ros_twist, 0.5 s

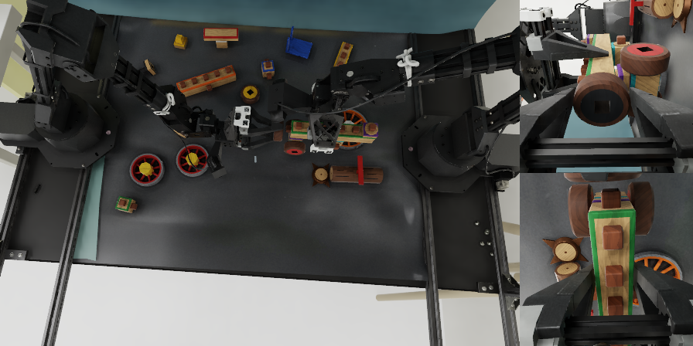R 1 -130 116, 1 3 -100, 100 0 1, 31. L -7 -40 113, -2 -100 0, 3 0 -100, 51. Camera -307 -14 811, 27 1 -96, 7 -100 1

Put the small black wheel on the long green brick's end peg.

right_twist: {linear: {x: 0.000, y: 0.000, z: 0.000}, angular: {x: 0.00, y: 0.00, z: 0.00}}
right_gripper: {position: 0.000}
left_twist: {linear: {x: 0.001, y: 0.000, z: 0.000}, angular: {x: 0.00, y: 0.00, z: 0.00}}
left_gripper: {position: 0.008}
